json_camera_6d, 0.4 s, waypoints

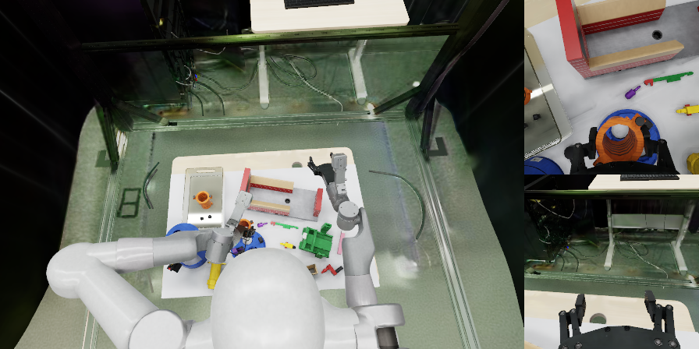R 216 -58 1139, -18 -73 66, 98 -19 6, 70. L -66 183 1108, 20 -6 98, 94 30 -18, 53. Camera 1229, -2 -43 -90
{"right": {"position": [0.216, -0.058, 1.139], "rotation": [-0.082, -0.654, -0.752, 0.980, -0.189, 0.058], "gripper": 0.070}, "left": {"position": [-0.066, 0.183, 1.108], "rotation": [0.286, -0.951, -0.115, 0.937, 0.303, -0.176], "gripper": 0.053}}

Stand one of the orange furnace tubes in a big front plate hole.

{"right": {"position": [0.216, -0.058, 1.139], "rotation": [-0.082, -0.654, -0.752, 0.980, -0.189, 0.058], "gripper": 0.070}, "left": {"position": [-0.059, 0.216, 1.148], "rotation": [0.279, -0.955, -0.098, 0.942, 0.292, -0.167], "gripper": 0.011}}
